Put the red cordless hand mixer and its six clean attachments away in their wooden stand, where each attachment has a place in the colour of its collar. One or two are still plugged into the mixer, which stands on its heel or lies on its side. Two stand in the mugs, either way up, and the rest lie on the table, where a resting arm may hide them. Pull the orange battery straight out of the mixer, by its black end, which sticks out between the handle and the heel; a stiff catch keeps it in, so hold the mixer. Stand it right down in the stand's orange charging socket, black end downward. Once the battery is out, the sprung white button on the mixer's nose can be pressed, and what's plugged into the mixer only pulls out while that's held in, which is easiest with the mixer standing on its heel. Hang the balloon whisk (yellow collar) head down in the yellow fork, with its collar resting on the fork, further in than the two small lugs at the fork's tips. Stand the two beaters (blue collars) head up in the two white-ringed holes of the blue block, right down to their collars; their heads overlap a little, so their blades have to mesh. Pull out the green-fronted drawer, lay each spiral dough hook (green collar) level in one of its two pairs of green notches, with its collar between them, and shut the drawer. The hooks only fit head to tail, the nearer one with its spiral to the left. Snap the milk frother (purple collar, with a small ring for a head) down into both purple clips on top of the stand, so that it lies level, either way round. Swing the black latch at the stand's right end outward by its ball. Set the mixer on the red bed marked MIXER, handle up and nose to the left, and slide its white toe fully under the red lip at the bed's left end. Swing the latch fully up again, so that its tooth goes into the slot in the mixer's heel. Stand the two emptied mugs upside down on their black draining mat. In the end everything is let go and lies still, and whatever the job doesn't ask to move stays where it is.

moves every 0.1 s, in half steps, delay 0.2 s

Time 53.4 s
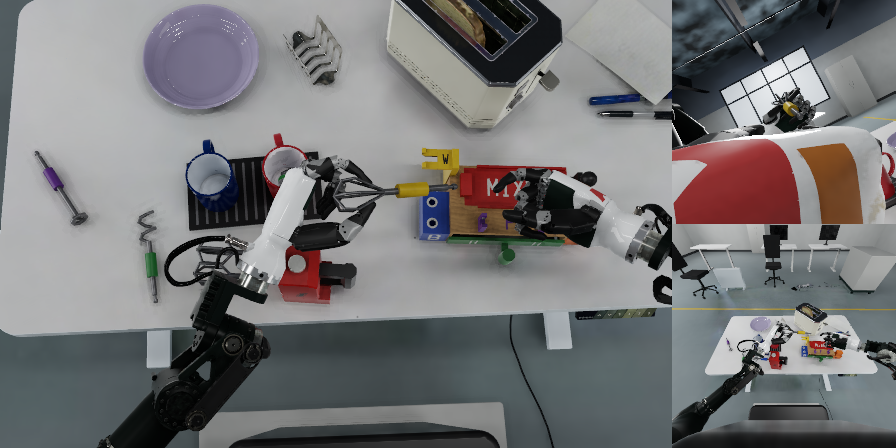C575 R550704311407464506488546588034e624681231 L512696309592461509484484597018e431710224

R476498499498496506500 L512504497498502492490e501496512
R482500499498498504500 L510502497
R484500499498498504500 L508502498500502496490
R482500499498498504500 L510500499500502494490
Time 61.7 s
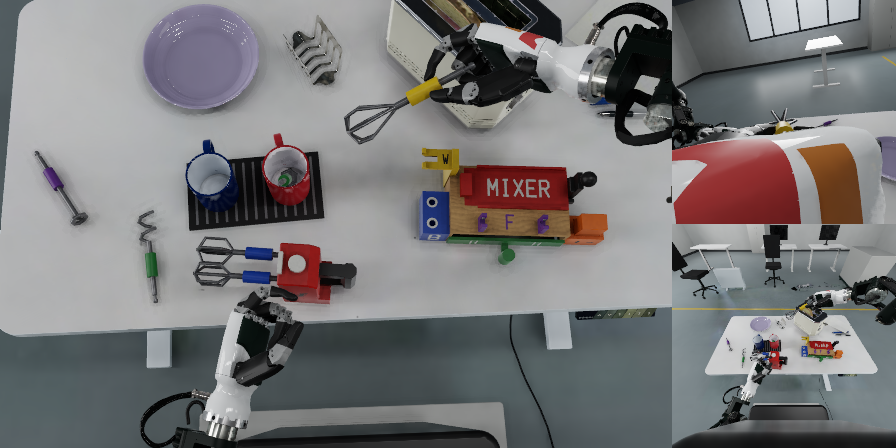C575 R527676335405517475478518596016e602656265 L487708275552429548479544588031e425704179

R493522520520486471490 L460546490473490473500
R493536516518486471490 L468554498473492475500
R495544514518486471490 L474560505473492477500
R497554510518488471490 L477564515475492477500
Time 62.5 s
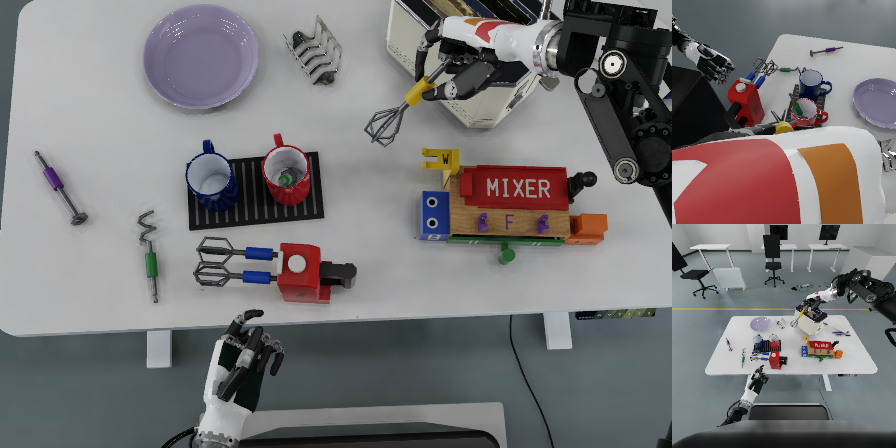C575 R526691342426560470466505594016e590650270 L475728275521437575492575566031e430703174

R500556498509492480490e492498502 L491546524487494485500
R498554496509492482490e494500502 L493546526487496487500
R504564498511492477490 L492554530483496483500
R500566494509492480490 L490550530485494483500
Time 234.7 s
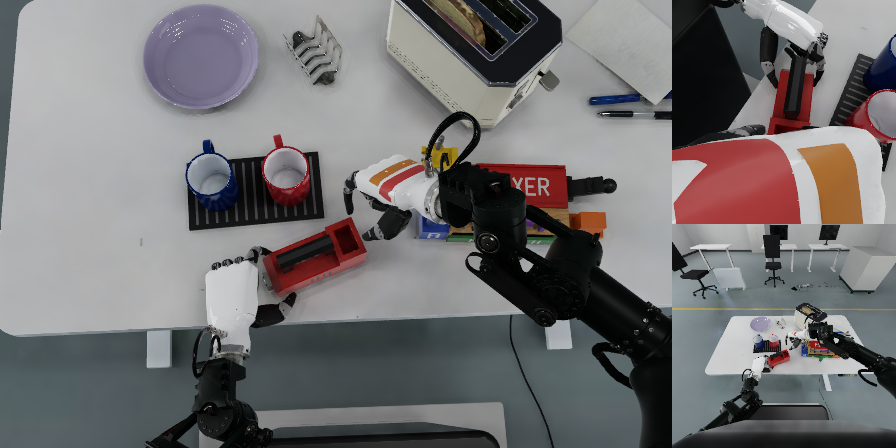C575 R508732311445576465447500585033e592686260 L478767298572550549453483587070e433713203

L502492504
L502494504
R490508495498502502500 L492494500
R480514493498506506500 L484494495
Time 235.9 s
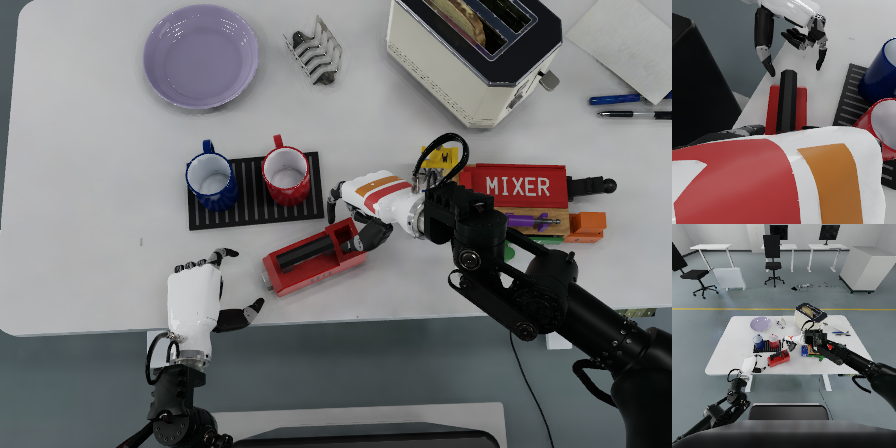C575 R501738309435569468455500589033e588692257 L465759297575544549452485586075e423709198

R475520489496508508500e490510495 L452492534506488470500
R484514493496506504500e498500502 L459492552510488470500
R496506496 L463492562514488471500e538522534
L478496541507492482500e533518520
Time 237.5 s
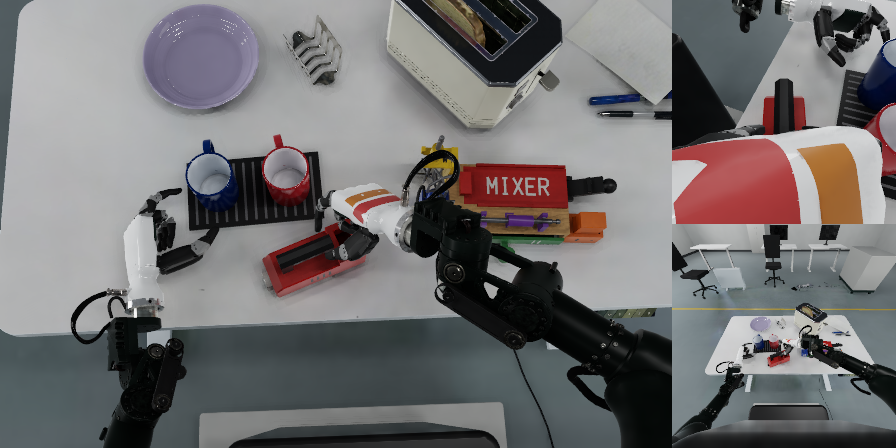C575 R496742307430565469461501592033e587693257 L446756321573496569431500573077e435713216

Re506486508 L495498514504496494500
L497500510e495496514
Le492496506
hold
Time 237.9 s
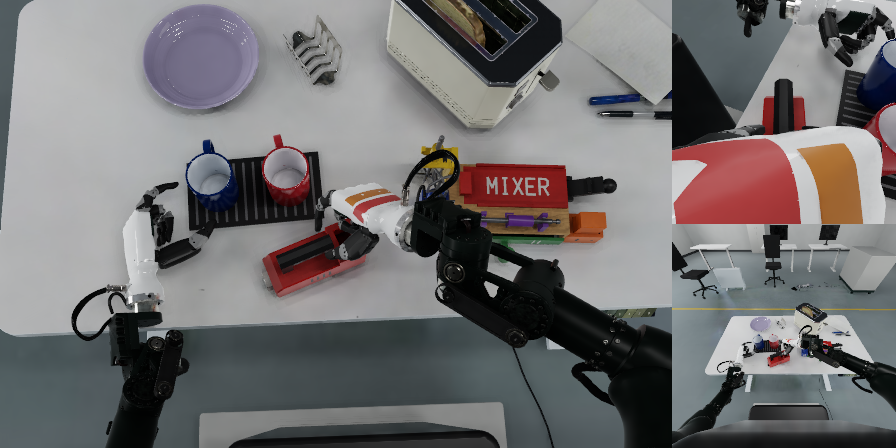C575 R496741307430565470461501592033e587691258 L444756324570491571429500570077e437713220

hold
hold
hold
hold
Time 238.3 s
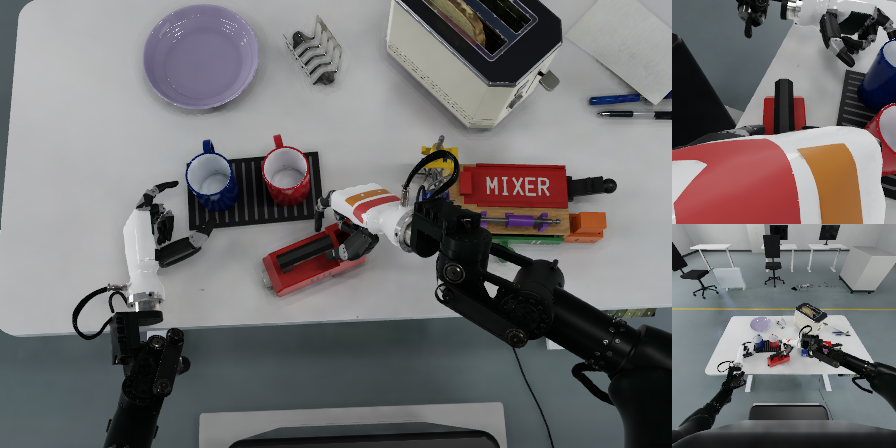C575 R496742307430565469461501592033e587691258 L444756324570491571429501570077e436712221

hold
R492512498
R484520493
R482522491
R486518493
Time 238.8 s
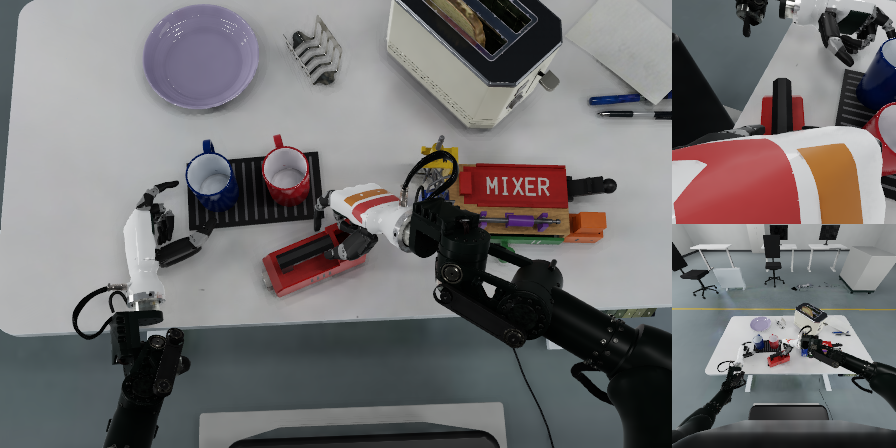C575 R496743307430565470461500592033e587691259 L445756324570491571429501571077e436712221

R492510496
R494508496
R492512496e498494506
R490514493e496494506
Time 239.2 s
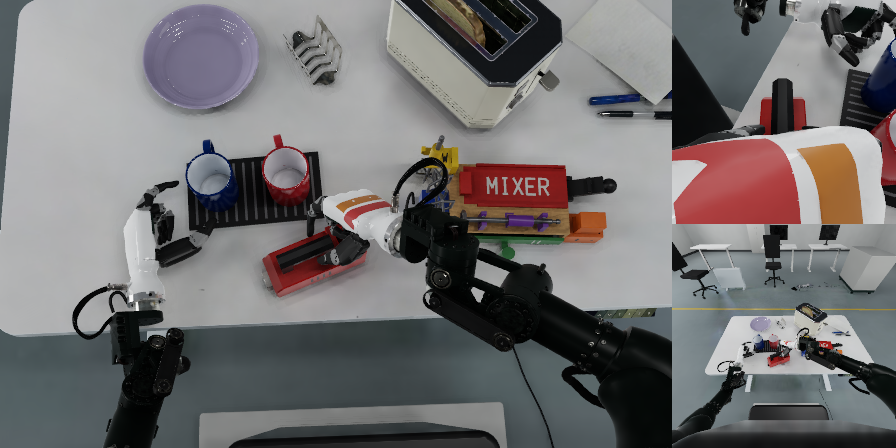C575 R493745306430565470461501592033e585692258 L445756324570491571429501571077e436712221

R490512495
R490508495
R496506498500498502473
R498504498500498500473
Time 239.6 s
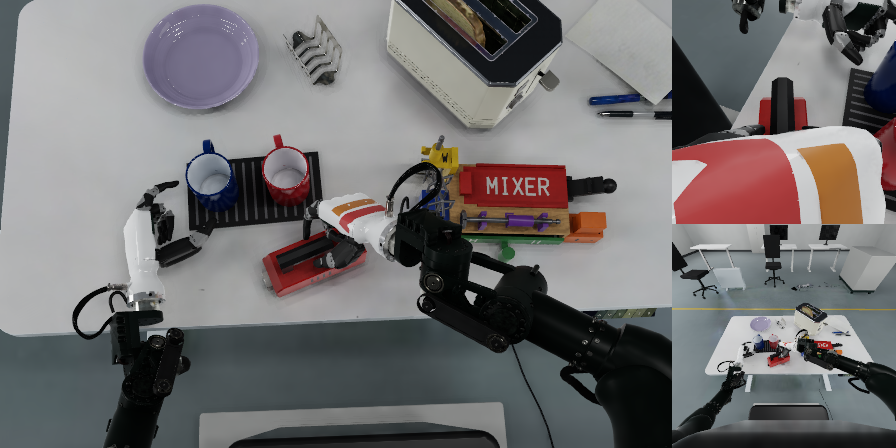C575 R491748305430565470461500592033e584692259 L445756324570491571429501571077e436712221

R502504498500500498490
R502504498500500498493
R502504498500500500492
R502504498500500500492
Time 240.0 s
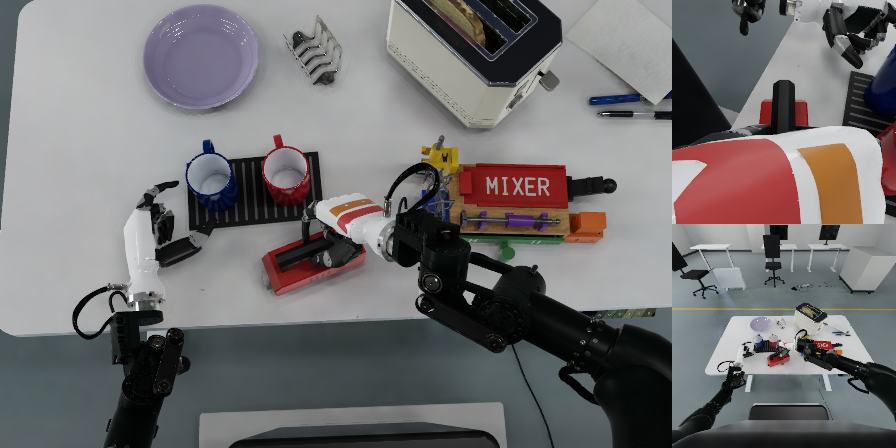C575 R491748305430564469460500592021e583692259 L445756324570491571429501571077e436712221

R502504498
R502504498
R502504498
R502504498
R502504498
R502504498
R502504498
R502504498
R502504498
R502504498
R502504498
R502504498
R502504498
R506484496
R508462494
R520440493500502504490
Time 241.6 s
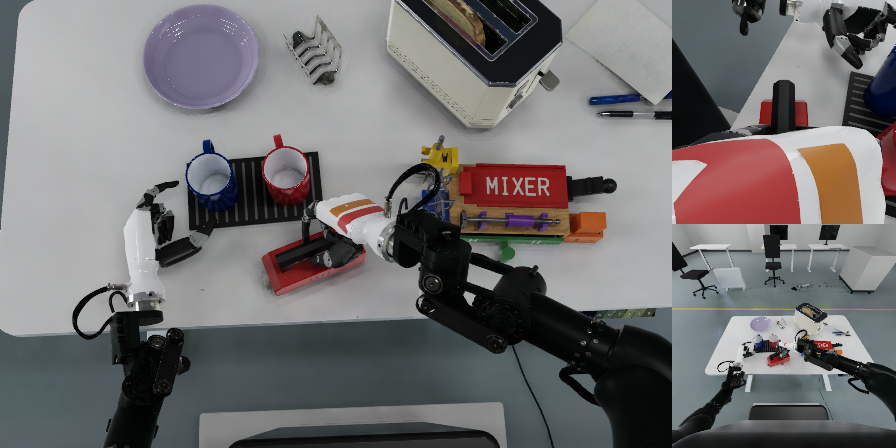C575 R491747305430564469460500592021e584692259 L445756324570491571429501571077e436712221

R533430490502504508490
R551438485499508510490
R559440481499508510490
R565442483500510508490e575464480
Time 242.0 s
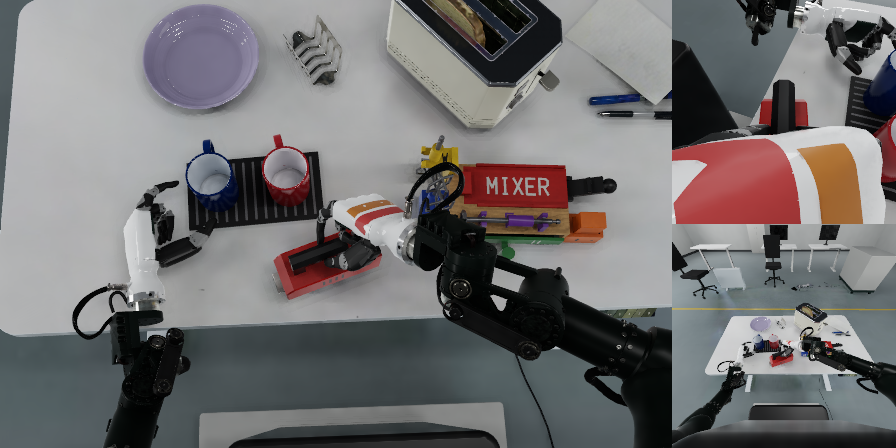C575 R499736301427562470463501593021e595688257 L445756324570491571429501571077e436712221

R567444485500510508490e575454478
R566452493502508504490
R564458497502508502490
R548468498502506502490
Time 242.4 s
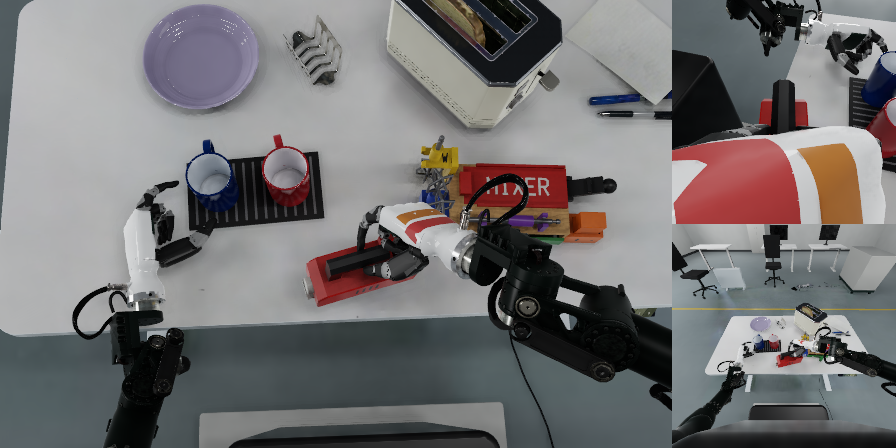C575 R514727298423559475469501595021e609683251 L445756324570491571429501571077e436712221

R548472500502506500490
R558470501502508500490e543448478
R552472505504508498490e539446482
R554472509504508496490
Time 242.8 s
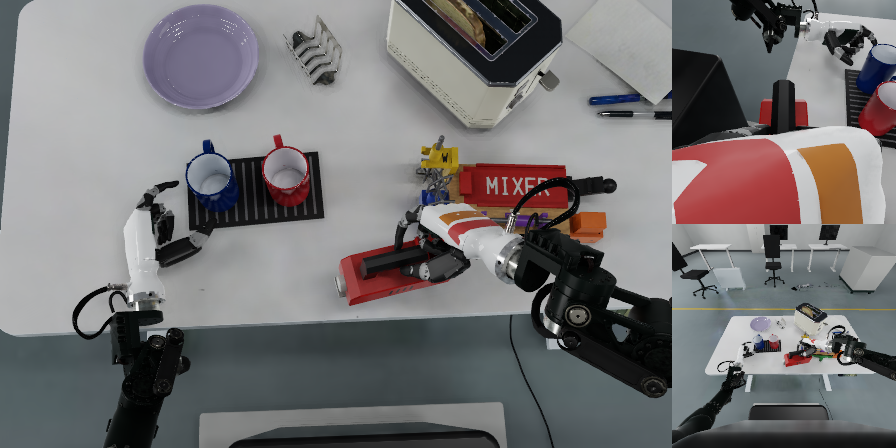C575 R524723297422559478474502596021e617677246 L445756324570491571429501571077e436712221

R558472507502508498490
R552476509504506498490
R552478509504506498490
R560476509502508496490e526452469
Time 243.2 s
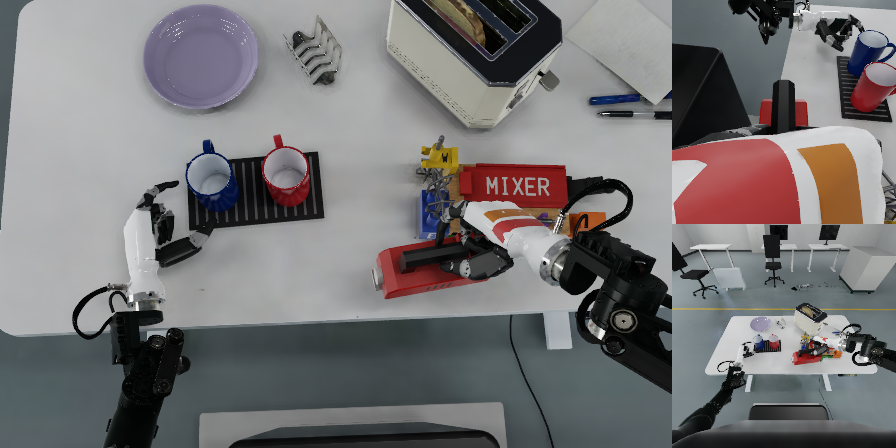C575 R536719298423561483480501598021e624668241 L445756324570491571429501571077e436712221

R554478511502508496490e519454477
R549478521504506496490
R557480527504506496490
R549482527504506496490
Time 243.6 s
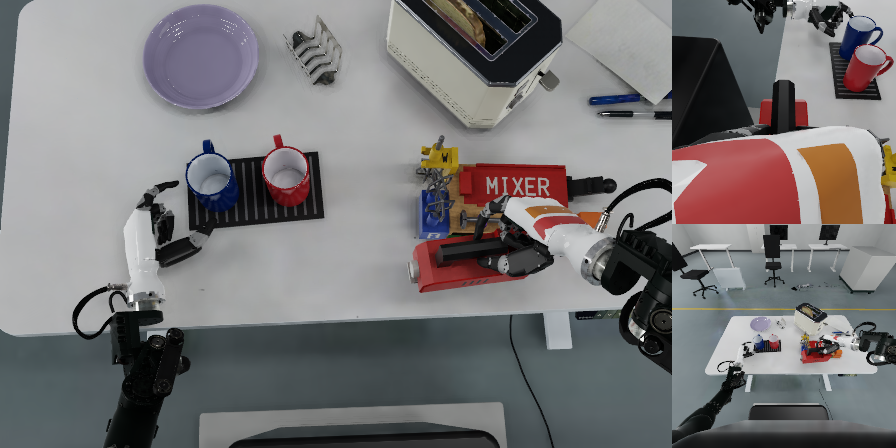C575 R549716299424564487485502599021e629660235 L445756324570491571429501571077e436712221

R544486532504508496490
R548488541504508496490
R542488538504506496490
R536492544504504496490
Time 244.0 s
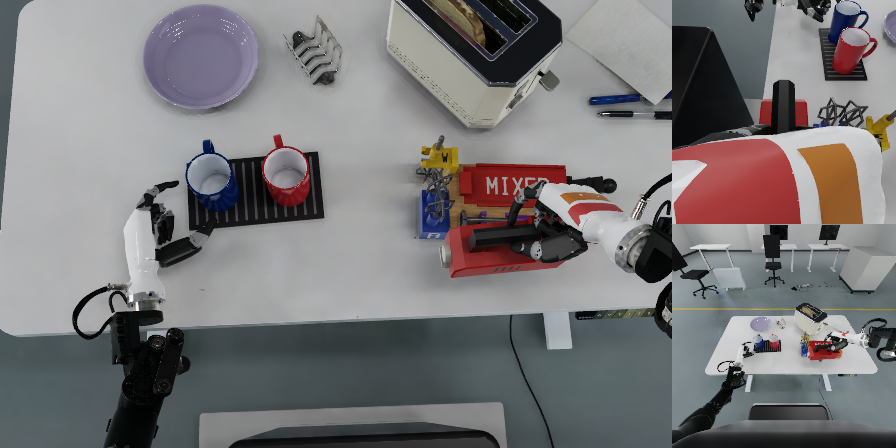C575 R559715304426567491489502599021e630657233 L445756324570491571429501571077e436712221

R537494554504504496490
R526494545502504498490
R518496549502504498490
R519500561504506498490
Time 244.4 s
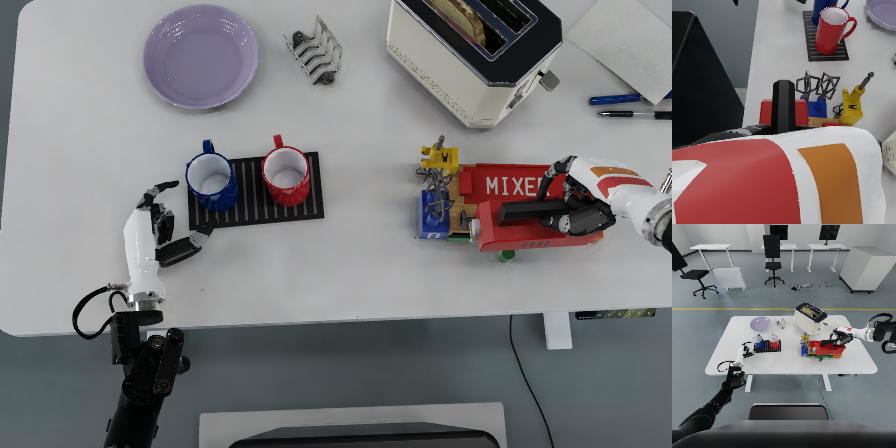C575 R568716313429570494493501600021e629657234 L445756324570491571429501571077e436712221

R512496547
R500500544502502500490
R495504554502502500490
R494498544
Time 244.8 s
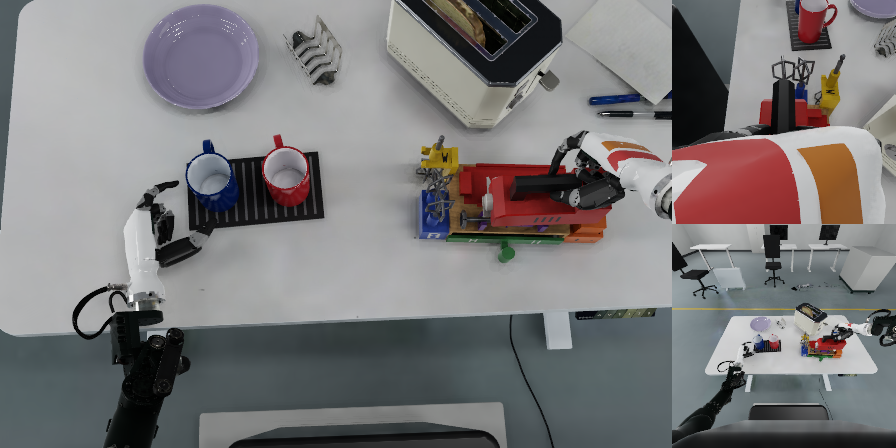C575 R573718323431572497497501600021e626660240 L445756324570491571429501571077e436712221

R492502534502502502490
R494508534
R492508530
R491502522
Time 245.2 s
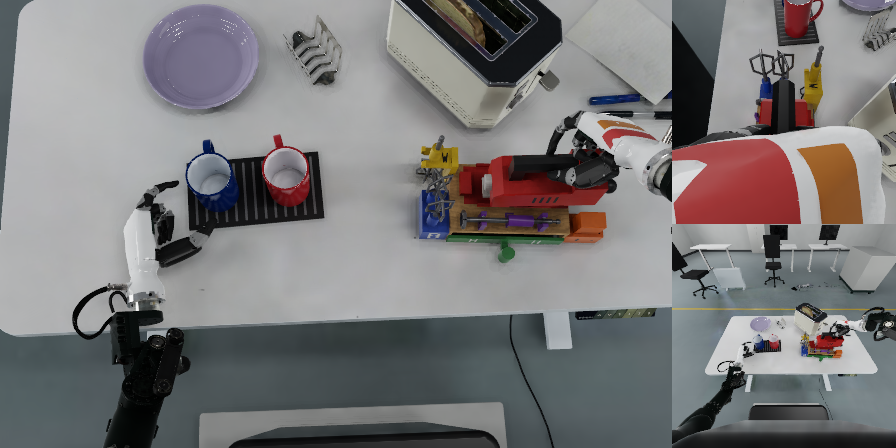C575 R573721330431572499499501600021e623663245 L445756324570491571429501571077e436712221

R491502514
R494504508
R494506506
R494506506
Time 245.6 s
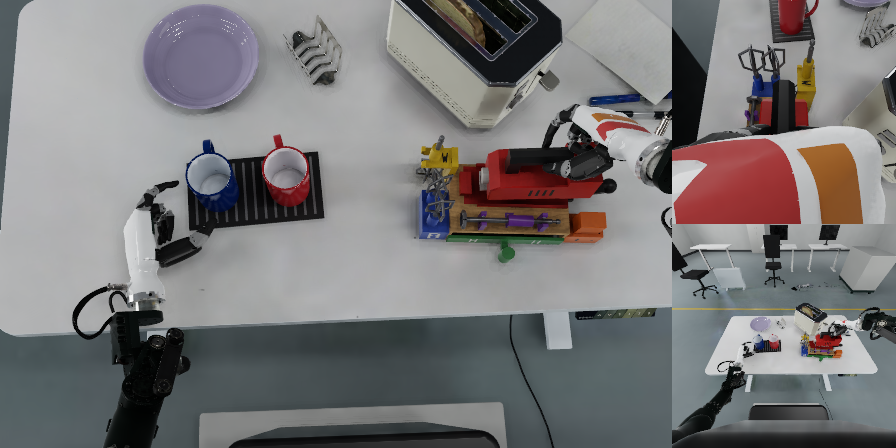C575 R573723333431572499499501600021e621664247 L445756324570491571429501571077e436712221

R494506506
R494506506
R494502506
R494494506
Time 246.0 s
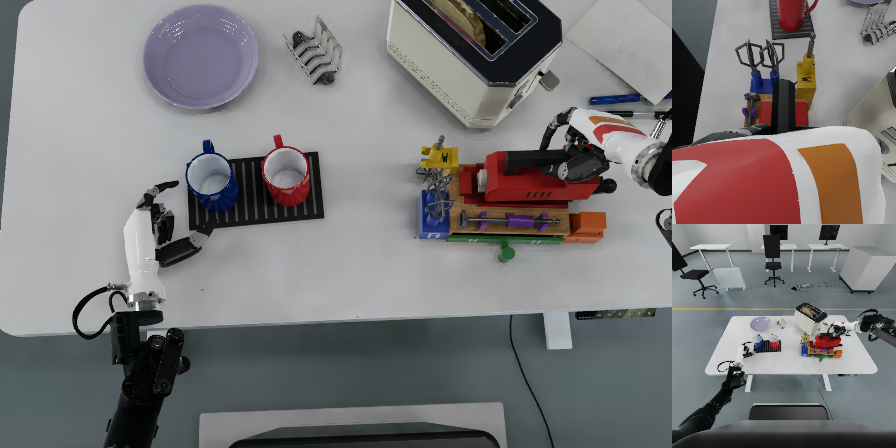C575 R573726333431572499499501600021e620665247 L445756324570491571429501571077e436712221

R496492506
R494492504
R494492504
R494490504
R496492504
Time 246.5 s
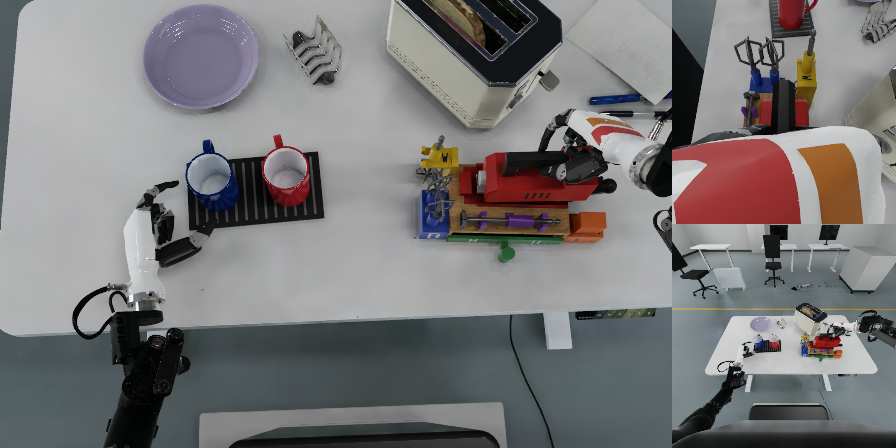C575 R572727333431572499499501600021e620666248 L445756324570491571429501571077e436712221

R498494504
R500496502
hold
hold
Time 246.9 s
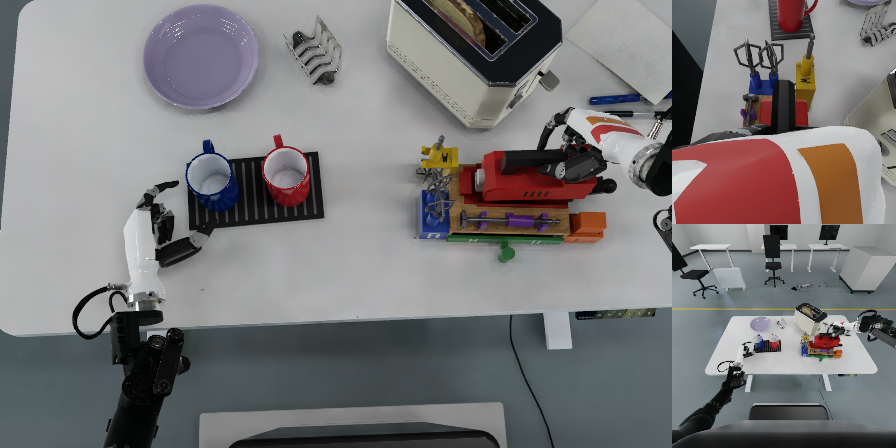C575 R572726333430572499499500600021e620666248 L445756324570491571429501571077e436712221

hold
R502512502
R504524502500502500490
R502530500
R498524498
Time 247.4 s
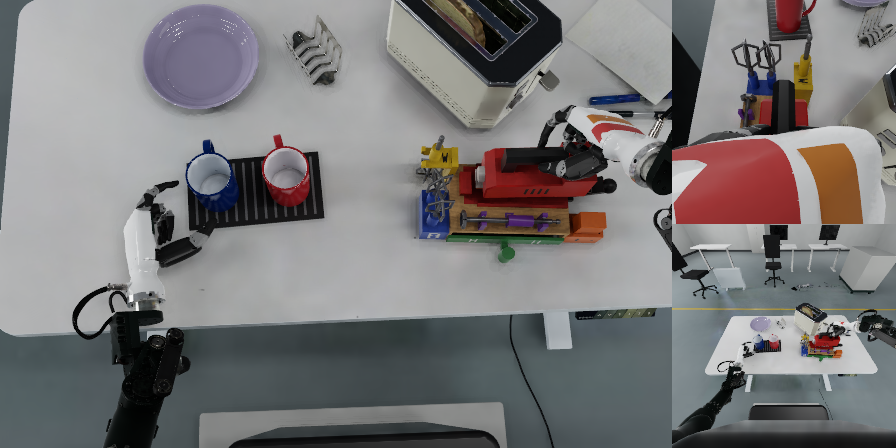C575 R572727334430571500499500600021e620666248 L445756324570491571429501571077e436712221

R498516496
R501514490
R500512494498500502490
R502512500
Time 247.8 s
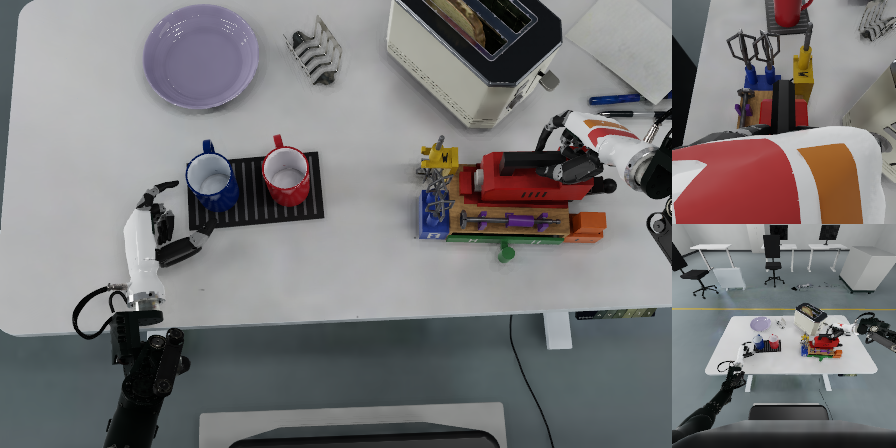C575 R572730334430571500500500600021e619668248 L445756324570491571429501571077e436712221

R506512500500498506490
R506512498500494508490
R510512495498502506490
R506510492498508506490
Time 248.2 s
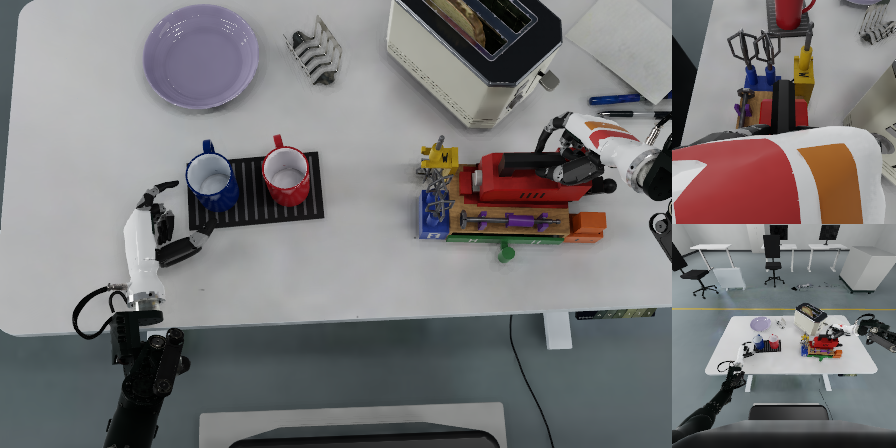C575 R573732334427568499498499600021e619669247 L445756324570491571429501571077e436712221

R504508496500502506490
R506508500500496504490
R504506498
R502506496498500502490
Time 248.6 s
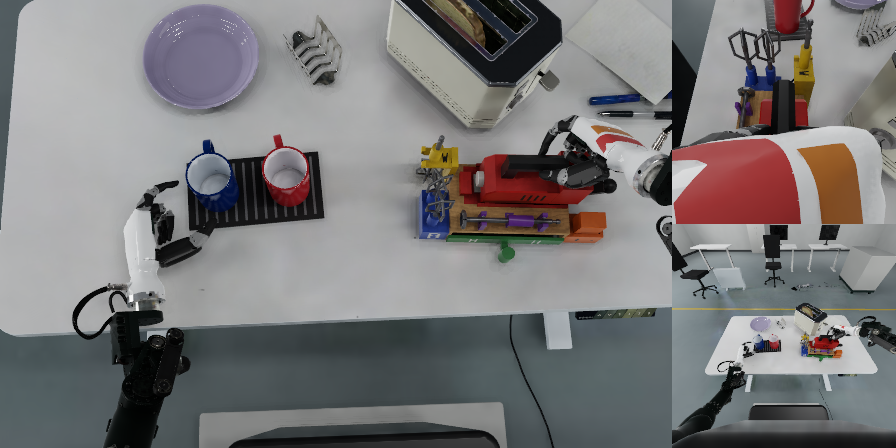C575 R575732334424565500500499600021e620670247 L445756324570491571429501571077e436712221

R500508496
R500508496
R500508496
R500508496
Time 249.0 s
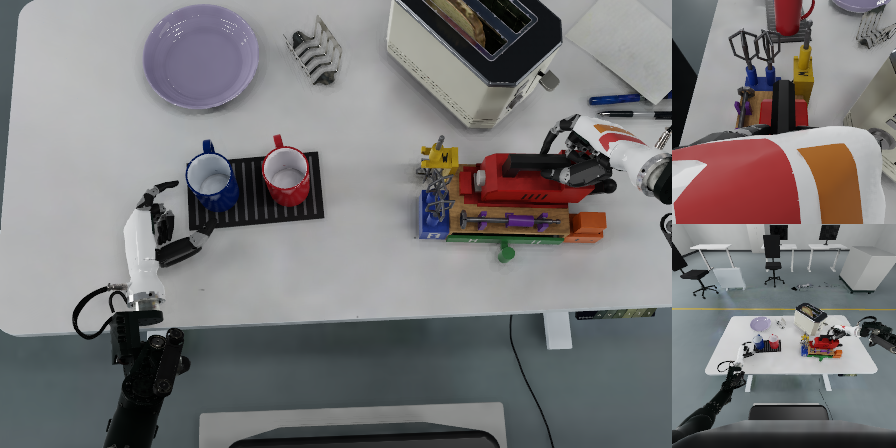C575 R575732334424564500500499600021e620670247 L445756324570491571429501571077e436712221

R500506496
R500506496
R500506496
R500506496
R500506496
R500506496
R500506496
R500506496
R500506496
R500506496
R500506496
R500502494
R500500492
R500502492498502500490
R500500496
R500500496
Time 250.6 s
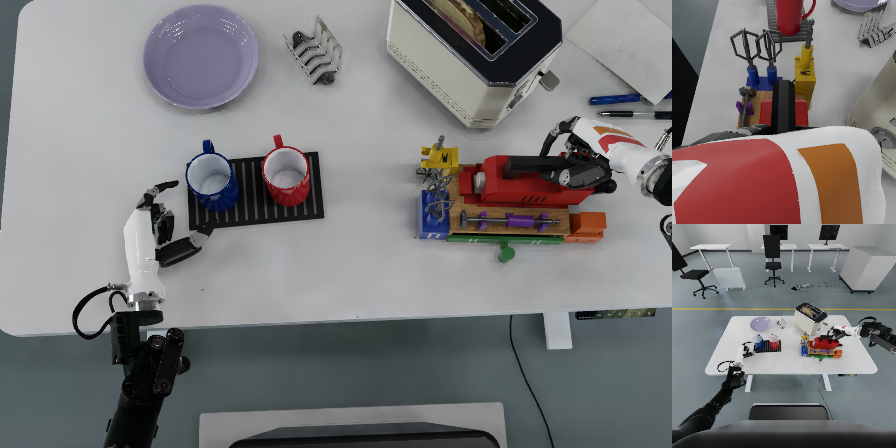C575 R575733333424564500500500600021e620670247 L445756324570491571429501571078e436712221

R500500498
hold
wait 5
R494500502
R488500501
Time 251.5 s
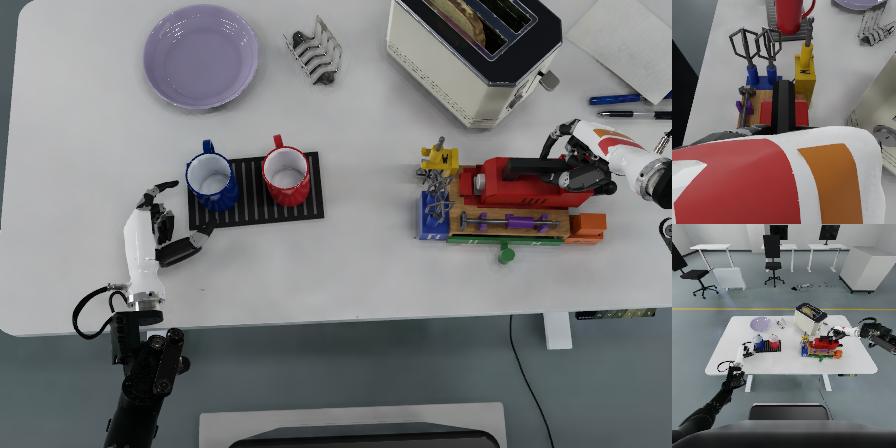C575 R575733333424564500501501600021e620670246 L445756324570491571429501571078e436712221

R484500501
R480500501
R480500501
R480500501
R486500501
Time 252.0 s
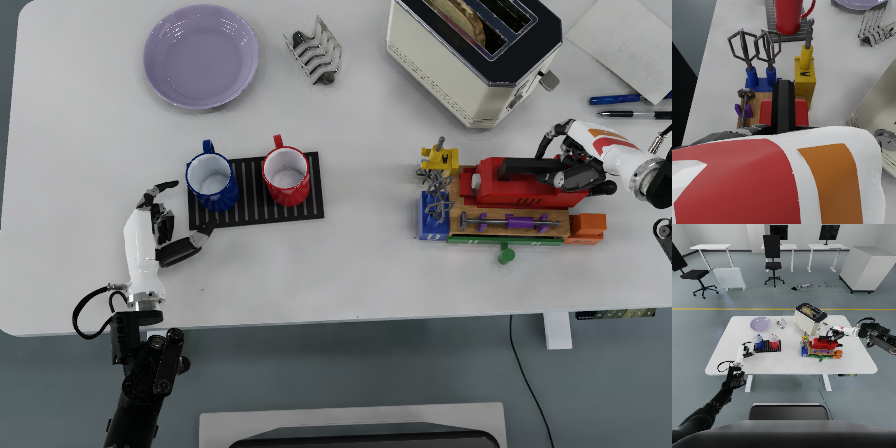C575 R573734333424565500501501600021e620670247 L445756324570491571429501571078e436712221

R490500499
R494500500
R494500500
R494500500
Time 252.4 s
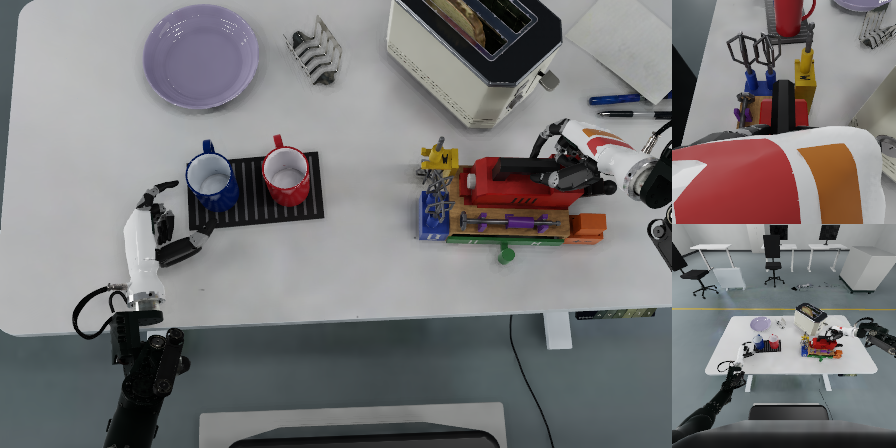C575 R571734333424565500501501600021e619671247 L445756324570491571429501571078e436712221

R494500500
R494500500
R494500500
R494500500
R494500500
R494500500
R494500500
R494500500
R496500500
R496500500
hold
R494500500
R492500500
R492500500
R494500500
R498500500
R500500500
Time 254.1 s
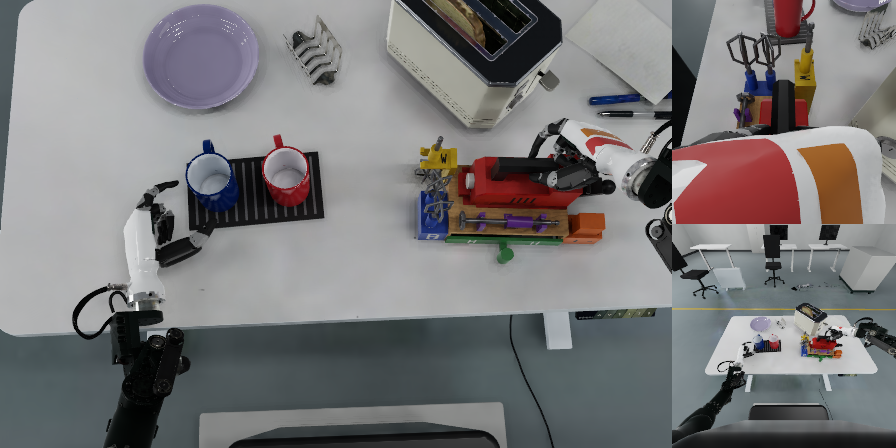C575 R571734333424565501501500600021e619671247 L445756324570491571429501571078e436712221

R500500500500500500521
R500500500500500498521
R502500500500500498512
R504500500500500500505
R504500500
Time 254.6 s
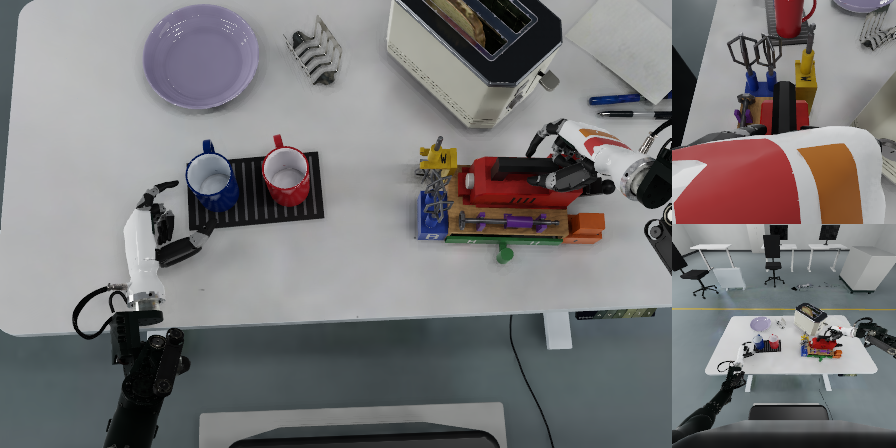C575 R570734333424565500501501600031e619671247 L445756324570491571429501571078e436712221

R506500502
R506500502
R504500500
hold
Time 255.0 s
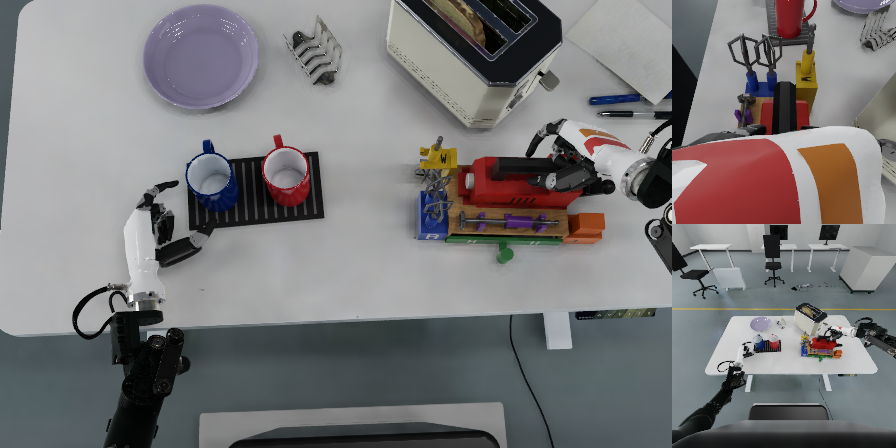C575 R571734333424564500501501600031e619671247 L445756324570491571429501571078e436712221

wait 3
R516478501
R532458500
R552462503502506502500
R566482501502510502500
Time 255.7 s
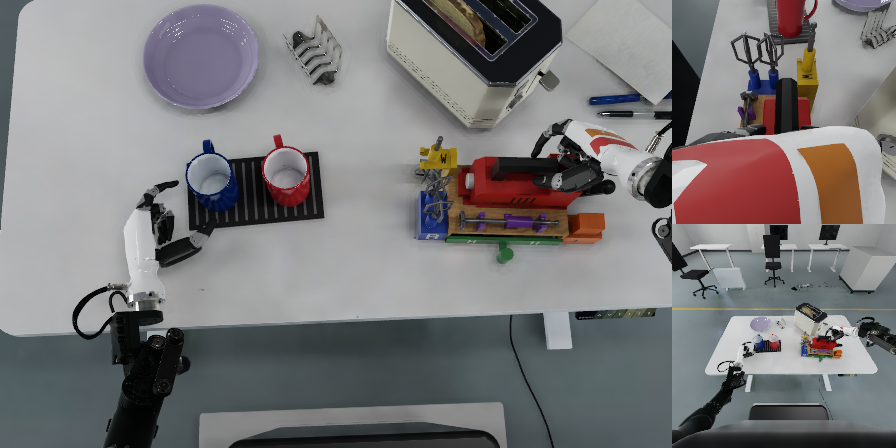C575 R574730332424565500501501600031e621669246 L445756324570491571429501571078e436712221

R560496499500510502500
R558502499500510502474
R564508499500512504474
R562510499500512504490
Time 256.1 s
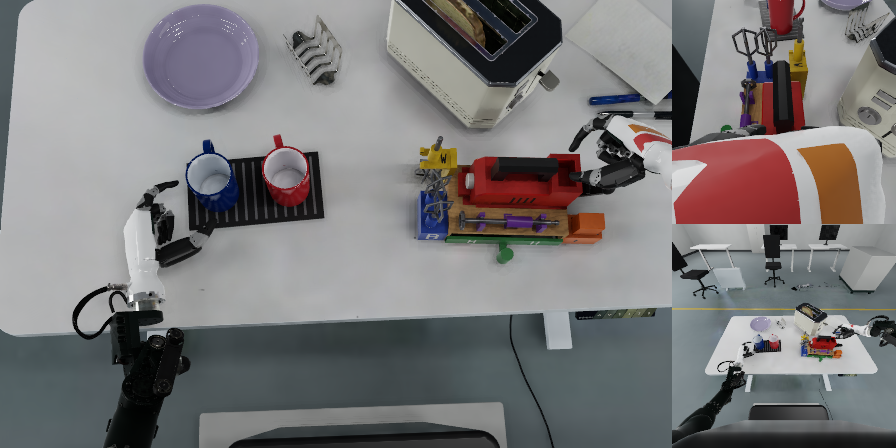C575 R586728332423563505507500600021e624666242 L445756324570491571429501571078e436712221

R558520499502510502500
R558530499502512502500
R552534499500512502500
R544542498500510504500
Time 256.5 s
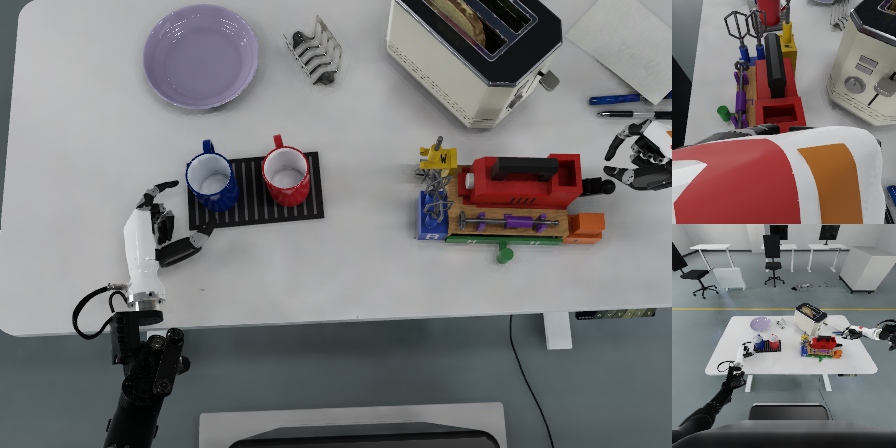C575 R598731332422562512514500599008e625667240 L445756324570491571429501571078e436712221

R544550498500510504500
R538548496498510502500
R530552498500508502500
R526556499502508504500
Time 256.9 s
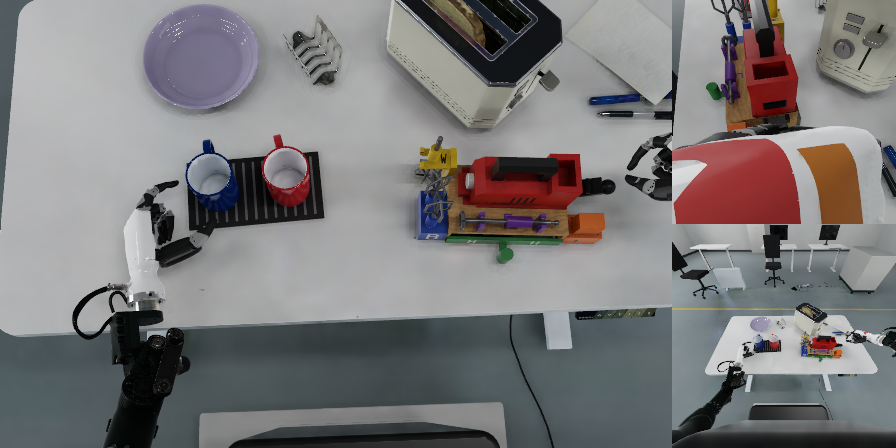C575 R609741332422560518523500597008e623672241 L445756324570491571429501571078e436712221

R518546497500506502500
R504538500
R494536502500502502500
R490534501
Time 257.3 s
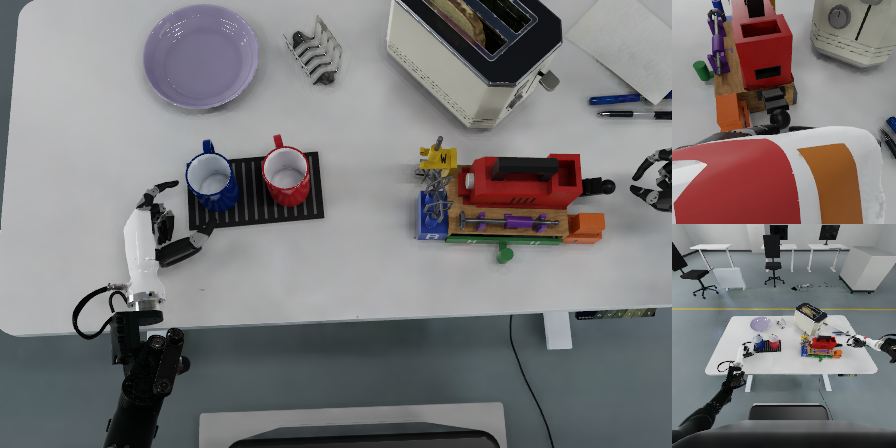C575 R613749332422559522527500596008e619677243 L445756324570491571429501571078e436712221

R494520502
R494516502
R492514504
R490514501
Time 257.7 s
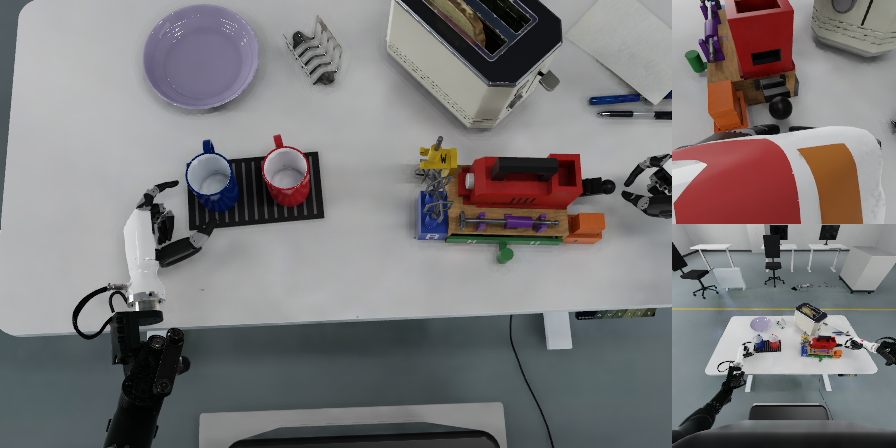C575 R612755331422559522528500596008e615681246 L445756324570491571429501571078e436712221

R490512503
R490512501
R490512503
R492512502
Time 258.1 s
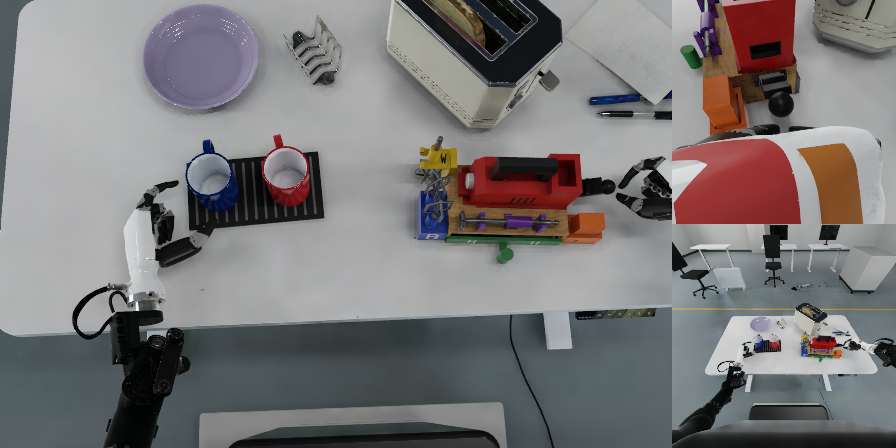C575 R611758332422559522528500596008e613683247 L445756324570491571429501571078e436712221

R494506502
R496500502
R498498502
hold
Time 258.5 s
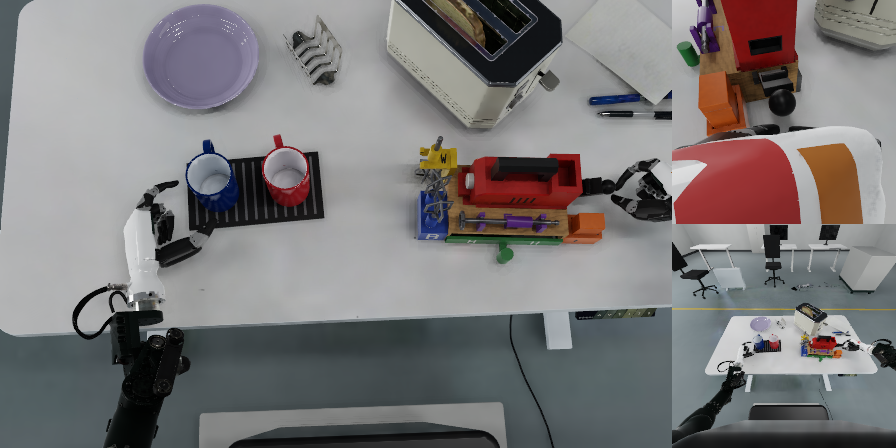C575 R610760332422559522527500596008e611685248 L445756324570491571429501571078e436712221

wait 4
R490494503
R480488503
R480482499
R486476497
